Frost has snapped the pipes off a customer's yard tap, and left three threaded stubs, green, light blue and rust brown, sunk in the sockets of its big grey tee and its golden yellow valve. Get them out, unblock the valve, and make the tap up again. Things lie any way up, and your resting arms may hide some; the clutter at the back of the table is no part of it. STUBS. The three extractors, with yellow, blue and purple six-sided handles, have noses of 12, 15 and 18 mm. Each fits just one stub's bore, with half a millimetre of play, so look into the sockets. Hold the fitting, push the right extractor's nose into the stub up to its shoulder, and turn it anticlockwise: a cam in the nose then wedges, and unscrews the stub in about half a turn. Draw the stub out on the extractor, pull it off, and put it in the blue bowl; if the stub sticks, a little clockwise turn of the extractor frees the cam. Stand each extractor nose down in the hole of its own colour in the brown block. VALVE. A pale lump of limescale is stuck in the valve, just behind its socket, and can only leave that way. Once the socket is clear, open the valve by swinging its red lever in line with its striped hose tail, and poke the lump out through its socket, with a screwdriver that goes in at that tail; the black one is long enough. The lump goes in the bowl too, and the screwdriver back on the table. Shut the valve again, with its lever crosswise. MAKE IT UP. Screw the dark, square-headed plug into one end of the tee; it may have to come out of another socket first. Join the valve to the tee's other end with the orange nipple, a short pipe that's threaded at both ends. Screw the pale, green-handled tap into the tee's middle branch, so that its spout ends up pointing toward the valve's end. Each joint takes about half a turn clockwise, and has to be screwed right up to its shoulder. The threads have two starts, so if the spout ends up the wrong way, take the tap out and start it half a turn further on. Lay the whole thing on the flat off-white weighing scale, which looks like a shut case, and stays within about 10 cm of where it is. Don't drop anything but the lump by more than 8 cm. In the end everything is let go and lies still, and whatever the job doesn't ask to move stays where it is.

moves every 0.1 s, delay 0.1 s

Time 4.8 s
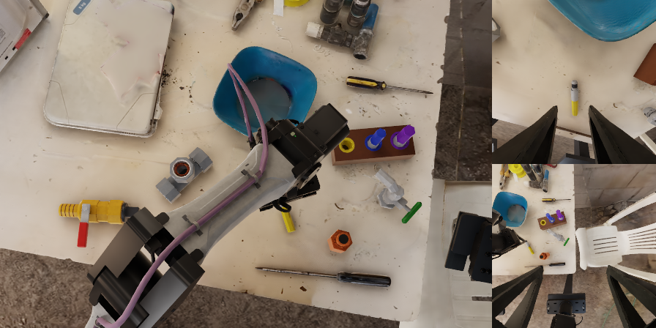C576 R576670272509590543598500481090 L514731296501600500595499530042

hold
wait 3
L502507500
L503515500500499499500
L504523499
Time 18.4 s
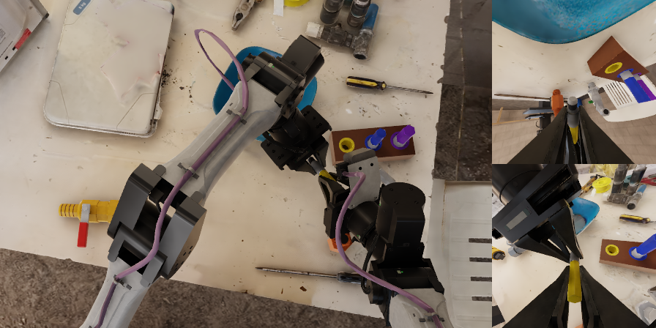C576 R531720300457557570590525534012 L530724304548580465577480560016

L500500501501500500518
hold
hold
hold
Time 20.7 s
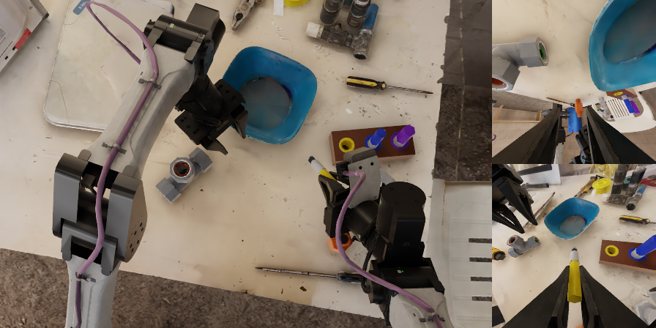C576 R531719300457557570590525534013 L493720314539587469574492567035

L458497495501499505500
L457496495502498505500
L461495494502499505500
L468495494502500504500
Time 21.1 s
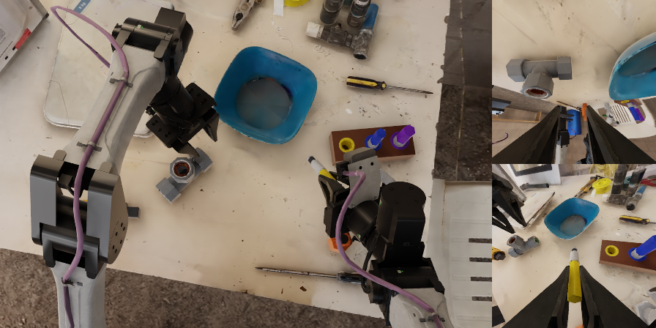C576 R531719300457557570590525534013 L481721313535588468572497569035

L474495496502501503500
L478496497502500503500
L483495497
L486494497
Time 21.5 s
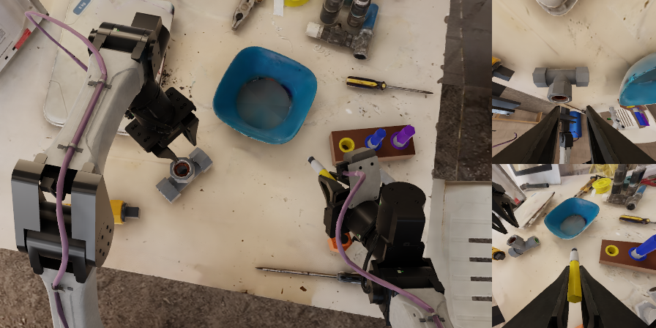C576 R531719300457557570590525534013 L473722311532589468572499570035

L488493498502500502500
L488493498
L488494498
L488494496
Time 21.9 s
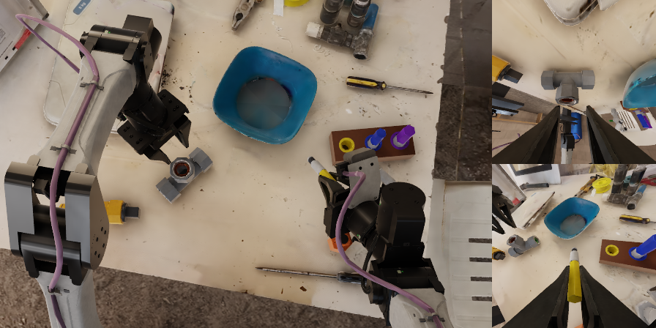C576 R531719300457557570590525534013 L470722311531590468572500570035

L489493497501500501500
L492493499
L495492500
L496492499
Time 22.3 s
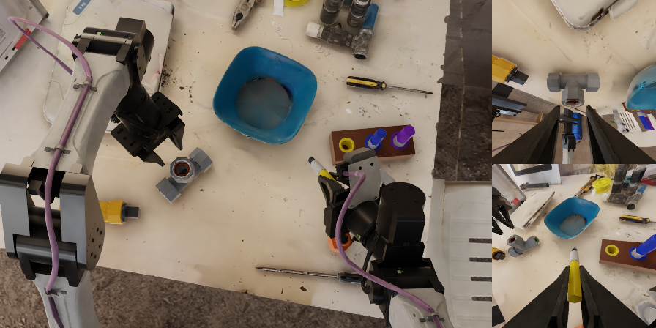C576 R531719300457557570590525534013 L468723310530590468572501570035

L497492499
L497492499
L497492499
L497492499
L498494499
L499497499
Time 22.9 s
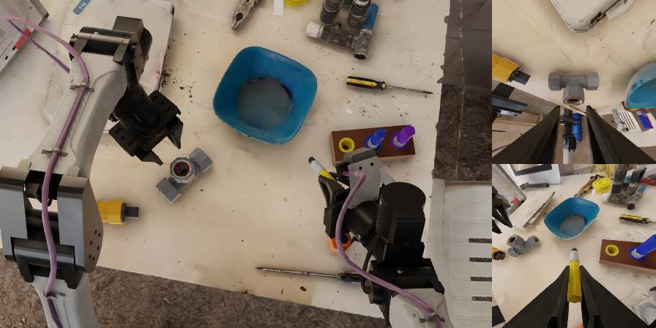C576 R531719300457557570590525534013 L467721310530590469572500570035

hold
hold
hold
hold
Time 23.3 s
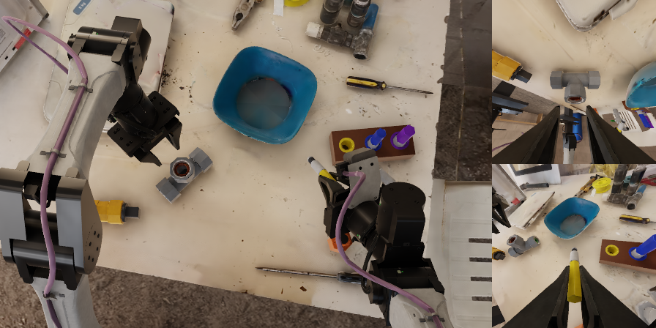C576 R531719300457557570590525534013 L467721309530590469572501570035

hold
L503503499501500500523
L506506496501499500523
L510514492501499500513
L513519490
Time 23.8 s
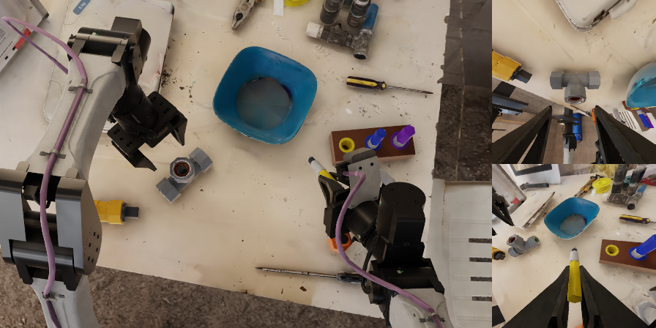C576 R531719300457557570590525534013 L467721309530590469572500570057

L515519492
L514518496
L511516498502498499500
L509514499502497499500
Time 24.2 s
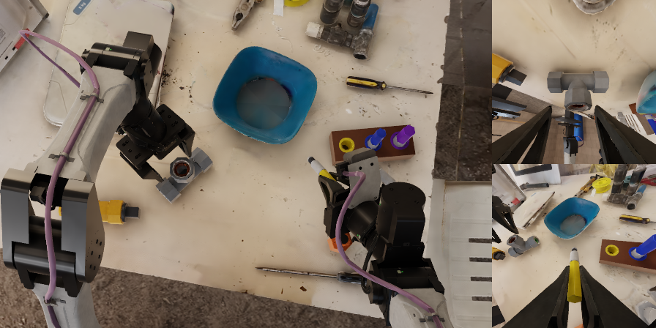C576 R531719300457557570590525534013 L469726306529590468572501569058

L509512498501497499500
L510511498
L509508498
L509509497
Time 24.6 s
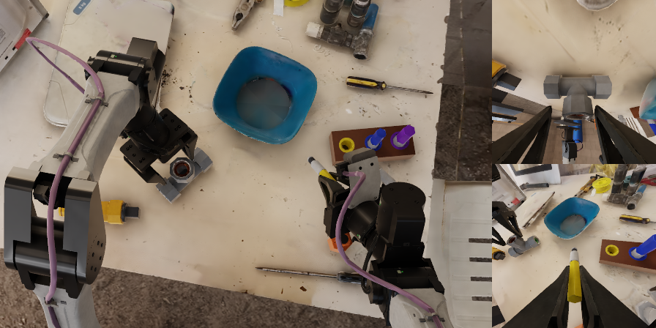C576 R531719300457557570590525534013 L470729305528591469572501570058

L509510497
L508509496
L508506497
L507504498
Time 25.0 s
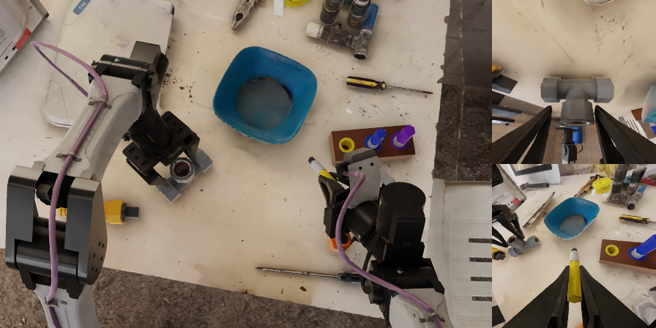C576 R531719300457557570590525534013 L471731305528591470571501570058

L507503498
L507503498
L507503497
L506502498
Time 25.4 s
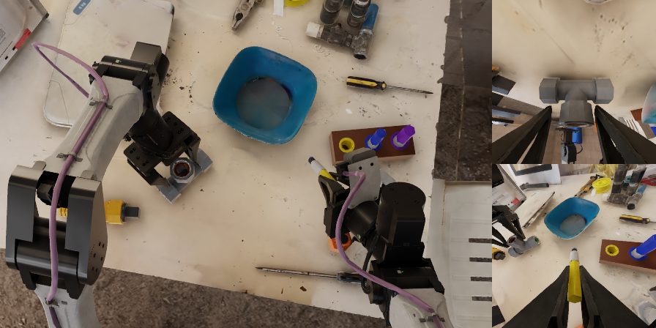C576 R531719300457557570590525534013 L471732305529591470571501570058

L504501499
hold
hold
hold
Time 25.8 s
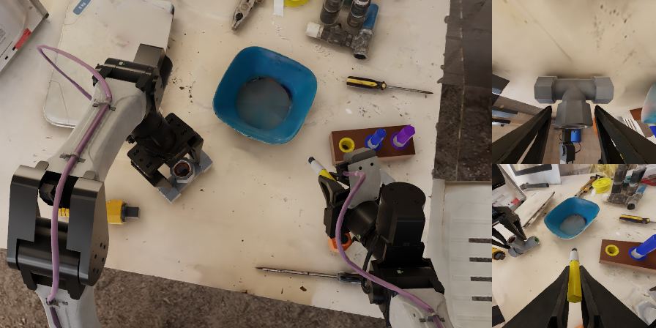C576 R531719300457557570590525534013 L472732304530591470570500571058

hold
hold
L499500499500501500460
L499500499500501500460
L499500499500501500461
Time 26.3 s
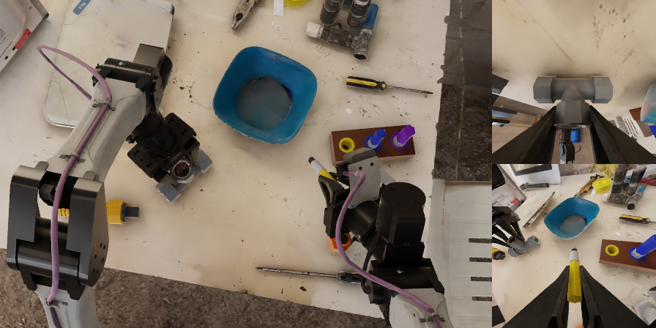C576 R531719300457557570590525534013 L473732304530590470570500571040

L499500499500501500461
L499500499500501500461
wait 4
L499490500
L499480500
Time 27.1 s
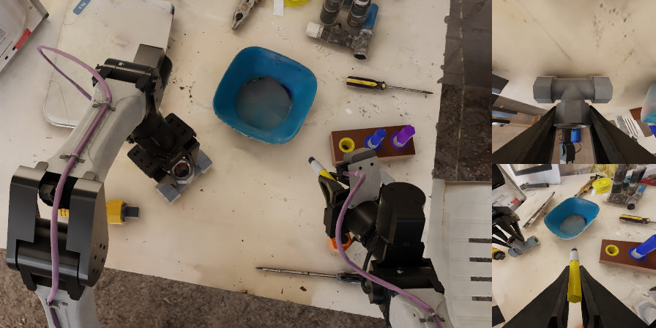C576 R531719300457557570590525534013 L473732304530590470570500571040

L499469499
L499458500502501499490
R500499500 L497458499506505495490
R500498500 L494463494508509491490
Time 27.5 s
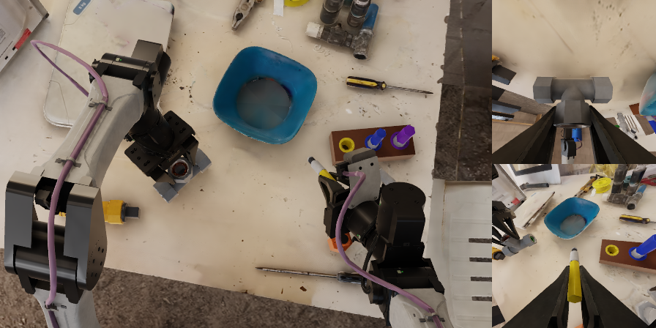C576 R531719300457557570590525534013 L472726304530591470572499570040

R498488500500501501490 L491474489510513488490
R495479500499501503490 L489483486511516486490
R487475499496504508490 L490489485513518484490
R479474499494507512490 L494490490517519483490
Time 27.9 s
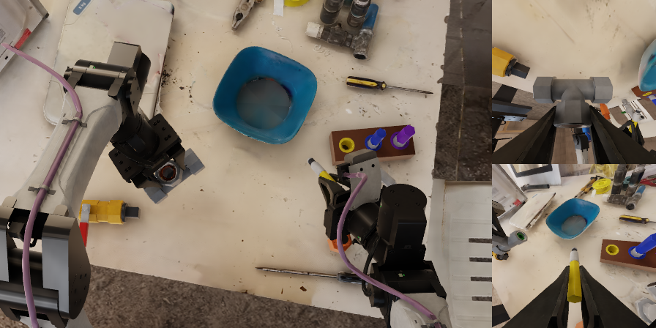C576 R531717299457557570590527534013 L468719300534590474579487560040

R473481498491510516490 L497490494519519483490
R472487497489512519490 L498490496521518483490
R472489498488514521490 L499491496522518484490
R472489498488515522490 L499492495523519484490
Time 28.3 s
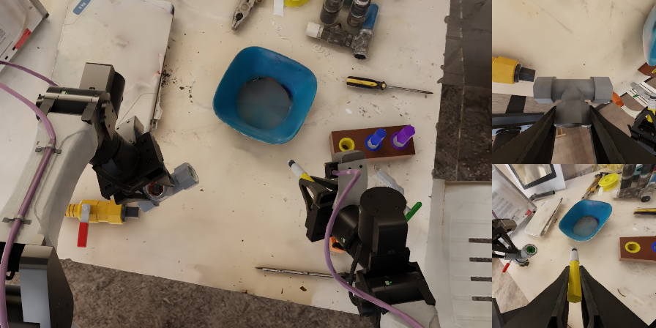C576 R521712297453556568587543525013 L464718294541589480586470542040

R472487497488515523490 L500493497524519484490
R472486496489516524490 L501494501525519484490
R473486495489516524490 L504498510526519485490
R473487494488516524490 L506500518527519486490
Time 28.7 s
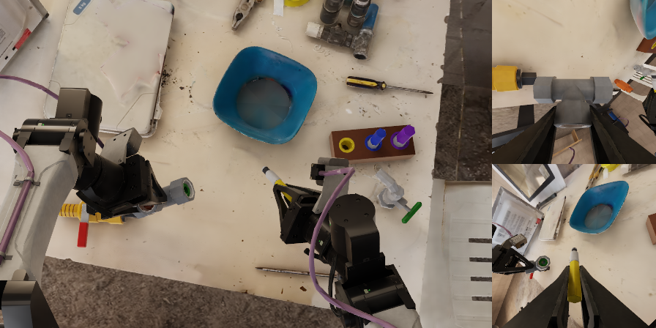C576 R511710294448554566577563509013 L462718289548587487587455520040

R475489493488515524490 L508502526527519487490
R477489493488515523490 L509502529527518487490
R477489492488514523490 L509501531528517487490
R477488491488514524490 L509503531528517487490
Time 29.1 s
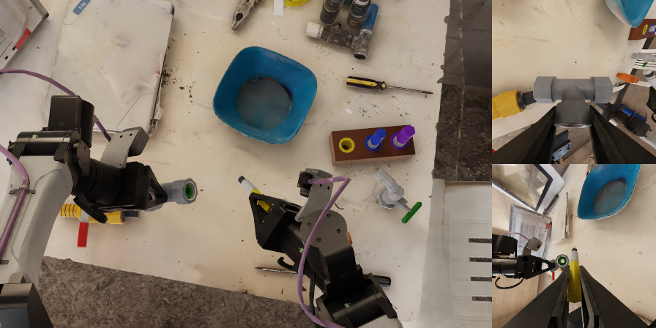C576 R502708289444551565562578492013 L462721292554584495584446494040

R478492492488513523490 L508504531528517488490
R480497492488513522490 L508504531528518489490
R488498498493510515490 L507501526522513490490
R492504504496508510490 L507500524520511491490
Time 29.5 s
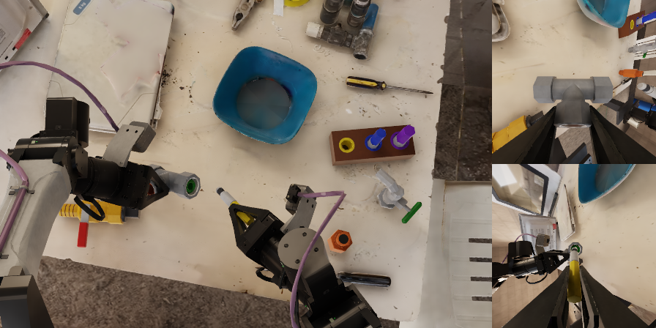C576 R494707285439547564543587476013 L463723296558581504578445469040

R495509508498506506490 L507498522518510491490
R495513508499505504490 L507498521517509491490
R495513506500503503490 L507498520515508491490
R495508506502503502490 L507498518513506491490
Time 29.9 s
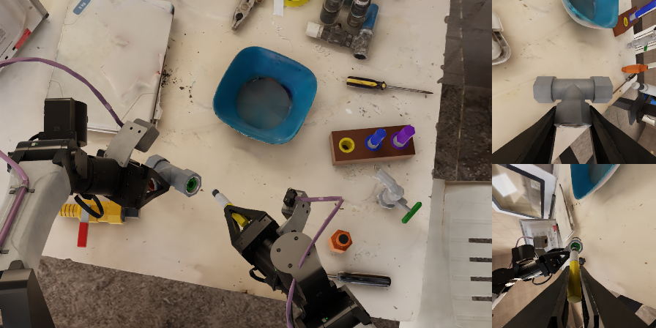C576 R492711285440547565536588469013 L463725299561579508573449454040

R495504508503502502490 L507498519514507491490
R494503509503502501490 L506498519516508491490
R495504510 L506498520517509491490
R496503508 L506497519517509491490
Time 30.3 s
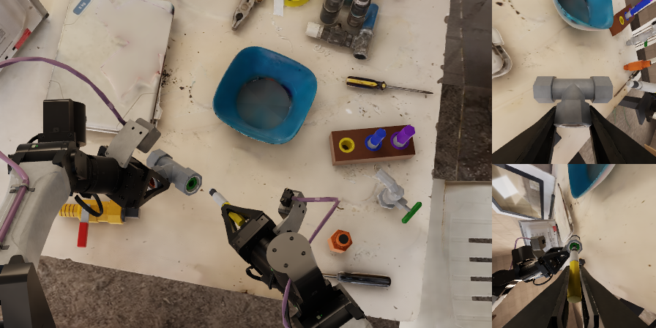C576 R491713286440546565534589469013 L463726300562577511569452446040

R496499507 L507496519516508492490
R497497507503501501490 L507495517513506492490
R497497506 L507494516510504492490
R497498506 L507494514508503492490
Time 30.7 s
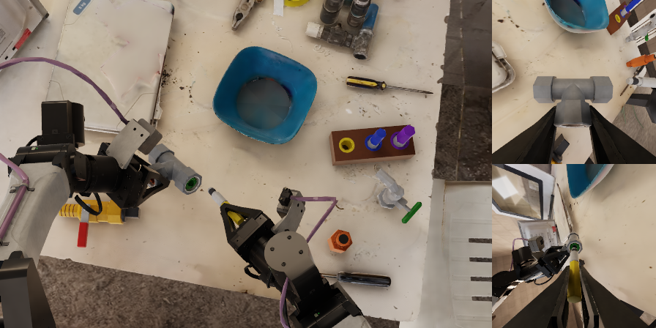C576 R491714286440546565534589470013 L463727302564576514565456438040

R498499505 L506494513506502492490
R498499505 L506494513505501492490
R498497504 L506494512505501492490
R498496503 L506493512505501493490
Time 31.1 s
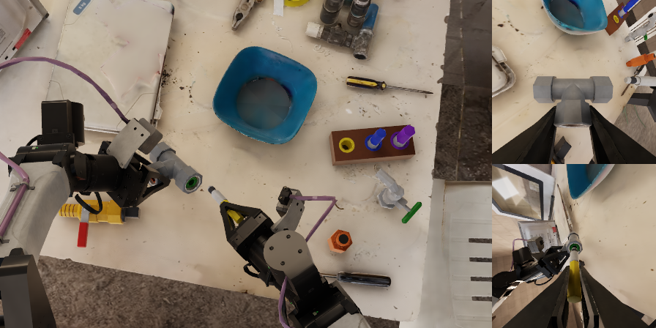C576 R491715287440545566534589470013 L463727303566574514563456436040

R499496503 L505492510505501494490
R499496502 L504492507503500496490
R499497502 L502494506502500498490
L501496504
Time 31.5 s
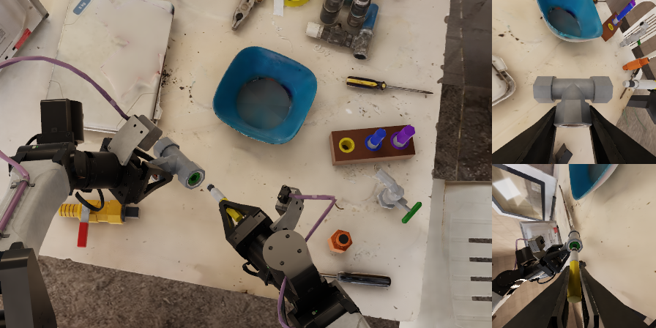C576 R490714288440544567533590471013 L465726304569571516561455434040

L500498503
hold
hold
hold
